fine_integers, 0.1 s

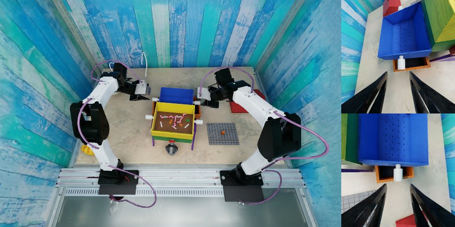R 369 -131 152, 31 46 -83, 95 -10 29, 43. L 403 168 161, 17 -71 -69, -94 9 -32, 44. Camera -108 22 852, 49 3 -87, 1 -100 -2
36899,-13096,15157,-20800,-20170,-8537,4293,40314,16781,16141,16261,-20469,10197,4417

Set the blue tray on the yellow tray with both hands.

36859,-12811,14853,-20629,-20023,-8179,4400,40365,17123,14599,16907,-20595,9199,4424
